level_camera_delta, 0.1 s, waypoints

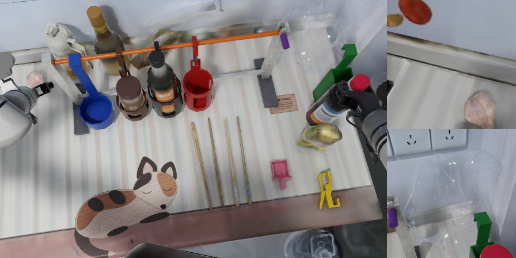R 328 636 297, 9 63 77, 99 1 -13, 38. L -417 829 379, -25 82 51, 90 0 44, 62. Camera 892, 0 95 31, 100 0 0

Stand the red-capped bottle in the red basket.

R434483509505491499462 L500504503500500499501
